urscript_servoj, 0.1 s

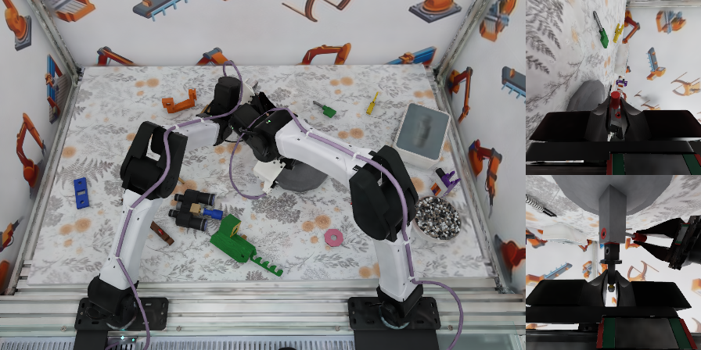R joints 45 117 97 -60 45 -102, 405 -110 160, 58 -42 -70, 59 80 0, 14. L joints -25 142 100 18 45 -71, 485 -81 82, 30 -91 -28, 9 -26 96, 16. Camera -177 -3 948, 50 -1 -87, 0 -100 1
servoj([0.7915, 2.0376, 1.6876, -1.0558, 0.7775, -1.7822]) # right
rq_move(216) # right
servoj([-0.4422, 2.4763, 1.7374, 0.3096, 0.7787, -1.2362]) # left
rq_move(211) # left

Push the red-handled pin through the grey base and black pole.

rq_move(255) # right
servoj([-0.4422, 2.4640, 1.7313, 0.3187, 0.7797, -1.2408]) # left
rq_move(255) # left
